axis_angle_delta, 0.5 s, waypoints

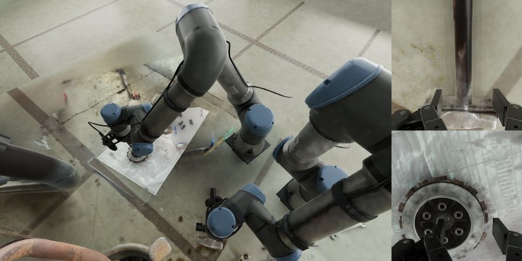R 461 -526 47, 0 0 -100, 14 -99 0, 57. L 384 24 62, 0 0 -100, -73 68 0, 60. Camera 472 21 941, -32 -41 -86, -79 61 0

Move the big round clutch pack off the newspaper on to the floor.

right position: -0.3 -0.3 -2.4; rotation: 0.69 0.15 0.71 0.8; gripper: 5.8
left position: 0.0 0.0 0.0; rotation: 0.02 0.99 0.15 0.1; gripper: 6.0
